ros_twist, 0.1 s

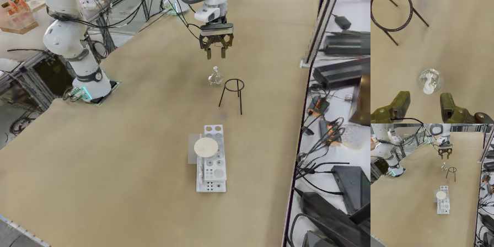R 592 227 168, 0 -1 -100, -93 -38 0, 45. Camera 884 -595 724, -35 56 -75, 90 41 -12

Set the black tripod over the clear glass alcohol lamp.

twist: {linear: {x: 0.089, y: -0.120, z: 0.006}, angular: {x: -0.04, y: 0.11, z: 0.07}}
gripper: {position: 0.023}
